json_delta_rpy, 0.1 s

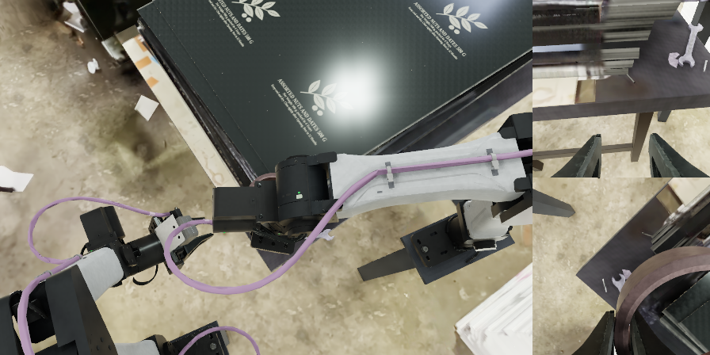R 148 50 152, 14 11 -98, 84 -54 6, 9. L 208 165 46, 9 -90 -43, -99 -10 0, 30. Camera 25 106 814, 29 -12 -95, -39 -92 0

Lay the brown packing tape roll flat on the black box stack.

{"right": {"position": {"x": 9.5, "y": -11.3, "z": 1.2}, "rotation": {"roll": -0.2, "pitch": 1.0, "yaw": -0.2}, "grip": 0.00}, "left": {"position": {"x": 0.5, "y": -3.3, "z": -0.5}, "rotation": {"roll": 1.7, "pitch": 0.2, "yaw": 0.3}, "grip": 0.33}}
